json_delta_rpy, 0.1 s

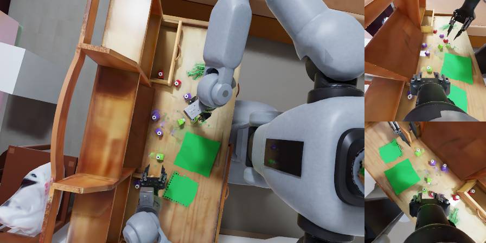R 278 -104 62, 13 15 -98, 70 -72 -2, 44. L 411 120 61, 4 -50 -86, -100 -6 -1, 51. Camera 321 -28 992, 0 -4 -100, -99 -11 0

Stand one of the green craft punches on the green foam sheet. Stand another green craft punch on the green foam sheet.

{"right": {"position": {"x": -1.9, "y": 2.5, "z": -0.6}, "rotation": {"roll": -0.3, "pitch": 0.0, "yaw": 0.3}}, "left": {"position": {"x": -1.4, "y": -1.2, "z": -0.6}, "rotation": {"roll": 0.0, "pitch": 0.1, "yaw": -0.2}, "grip": 0.51}}
